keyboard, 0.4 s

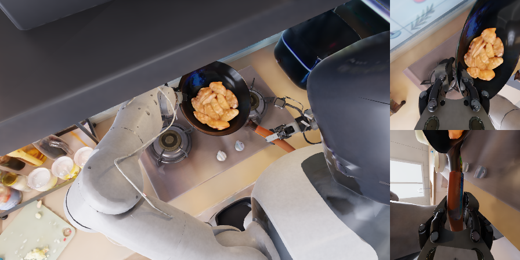R 275 822 326, -85 45 -26, 31 85 43, 32. L -58 755 471, 21 80 57, 98 -18 -10, 6. Camera 968, 0 92 40, 100 0 0

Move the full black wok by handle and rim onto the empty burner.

R> a10 r1 s2 i1 q2 l1 x32 L> a16 s18 i1 q2 x6
